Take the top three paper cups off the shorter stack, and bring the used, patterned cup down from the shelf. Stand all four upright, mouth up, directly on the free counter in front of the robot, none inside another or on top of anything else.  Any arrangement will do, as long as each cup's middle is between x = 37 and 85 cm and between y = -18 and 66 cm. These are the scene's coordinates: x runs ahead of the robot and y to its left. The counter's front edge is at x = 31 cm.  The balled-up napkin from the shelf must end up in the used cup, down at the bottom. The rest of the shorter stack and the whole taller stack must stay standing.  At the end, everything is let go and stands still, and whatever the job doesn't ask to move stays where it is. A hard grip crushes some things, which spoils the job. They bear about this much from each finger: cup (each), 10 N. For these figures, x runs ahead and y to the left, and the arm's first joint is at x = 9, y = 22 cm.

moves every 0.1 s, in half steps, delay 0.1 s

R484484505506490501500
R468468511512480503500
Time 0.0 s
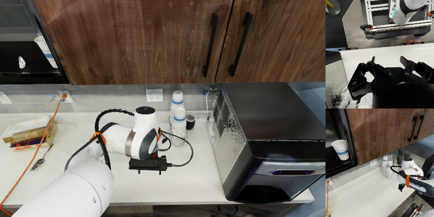C544 R487691340499599483400500507089e446591242

R433434521525460504500
R402402529535444503500
R379378529542432499500
R365366524546424495500
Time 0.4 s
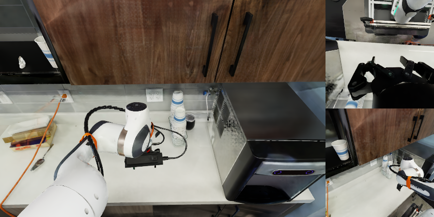C544 R477681346501600496401500484089e448596234

R364364520546422488500
R365368517544420482500
R368372517541420474500
R370374520536422468500
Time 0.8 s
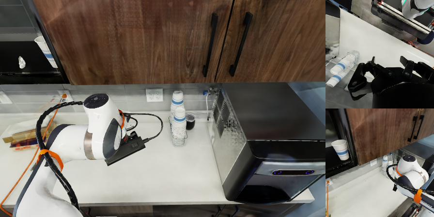C544 R457661352507598520416516448089e453607219

R375372527533424460500
R378368534531426454500
R381366542526430445500
R382364546524432439500
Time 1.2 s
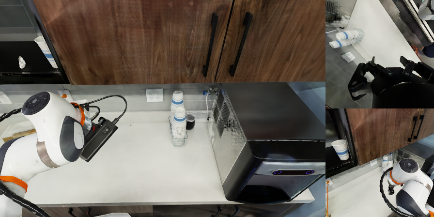C544 R438643355516590540446542427089e459612216

R380362550517434432500
R378362554513438428500
R373364558507442422500
R371364558500446417500
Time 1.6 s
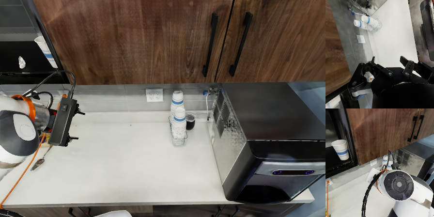C544 R420623360530576558490563423089e458606222

R369366556493454415500
R371364555488460411500
R374364565484468412500
R377364576481474412500
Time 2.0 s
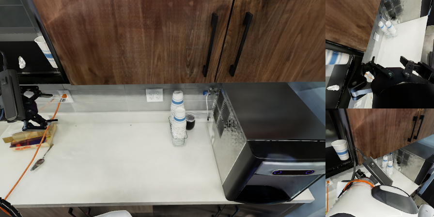C544 R401605365547558567537556426089e449596236

R381372598476484415500
R384382615473492420500
R396404631472500433500
R428436617475504461500
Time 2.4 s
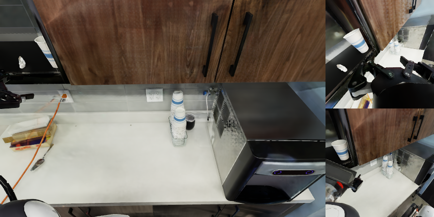C544 R384587376566533568563525427089e436588260

R445452617476506478500
R467466600478510487500
R461472615478514487500
R453486633476516488500
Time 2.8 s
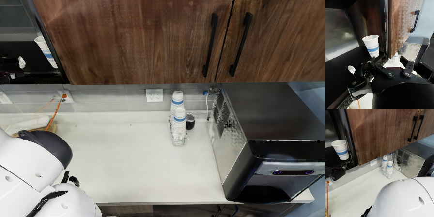C544 R378577391574523564563511423089e427589292

R453506623477516492500
R461526605478516497500
R477526560481514502500
R491510522486510505500
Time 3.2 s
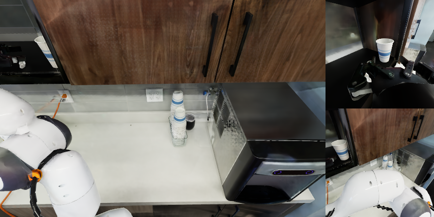C544 R372577408578521559560502420089e416599312

R500496497490506507500
R506486488493504508500
R508484487496504505500
R507490490497504502500
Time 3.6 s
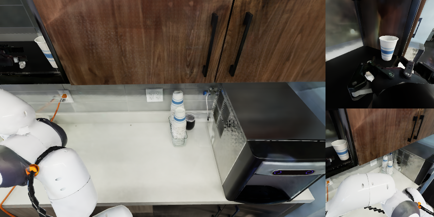C544 R371579410579525556558500418089e410604315

R505494494
hold
hold
hold
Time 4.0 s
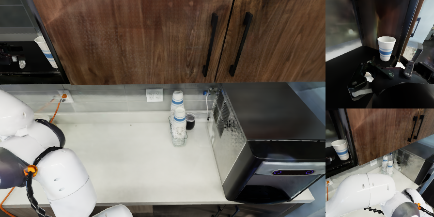C544 R372578409580526555557499418089e408605315

hold
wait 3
R516500508
R532504516
R556508528
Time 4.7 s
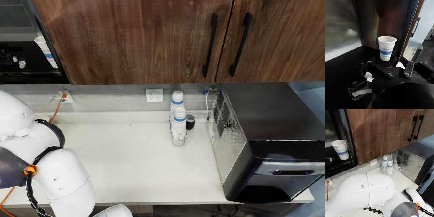C544 R373578410580526554556499417089e410604315

R576512538
R577510542
R572508539506496498500
R559508528506496498500
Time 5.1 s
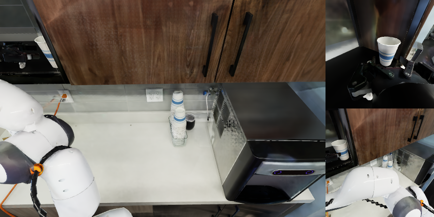C544 R384579417581529552555498416089e417601316

R548512524506494498500
R536512518506494498500
R528510514506494498500
R523510510506496498500
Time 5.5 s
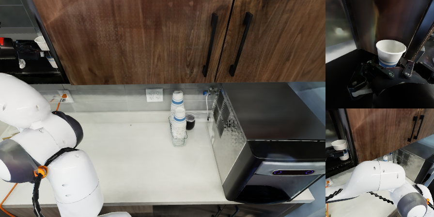C544 R391580421580528552555497417089e422598316

R519510508507496500500
R511510504507496500500
R506510501506496501500
R500510497506496501500
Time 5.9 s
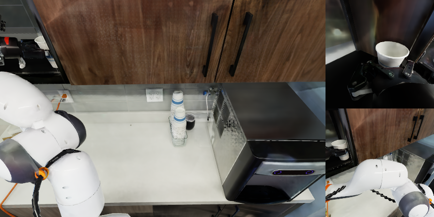C544 R393580423581527552555497417089e425597315

R499510496506496501500
R500510497506496501500
R500510497506496501500
R500510497
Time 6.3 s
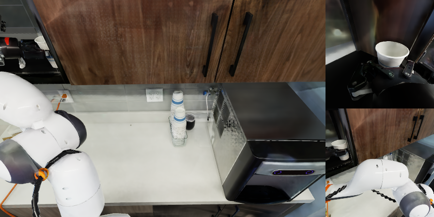C544 R394580423580527553556499417089e426596314

R499508496
R498508497
R497506500
R497502502
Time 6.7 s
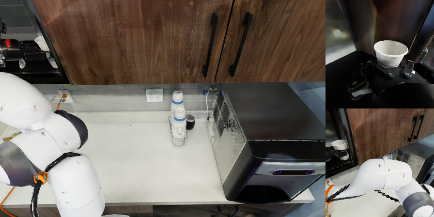C544 R394581422580525555557500418089e427595313

hold
hold
hold
hold
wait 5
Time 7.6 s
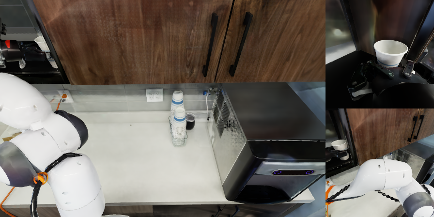C544 R394581422580525555557500418089e427595312

hold
R497502502
R497502502
R497502502
hold
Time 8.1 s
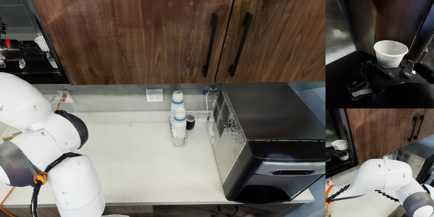C544 R394581422580526555556500417089e427595313

hold
hold
hold
hold
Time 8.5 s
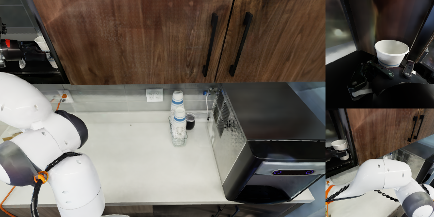C544 R393581423580526555557500418089e427595313

hold
hold
hold
hold
R502500499500500500485
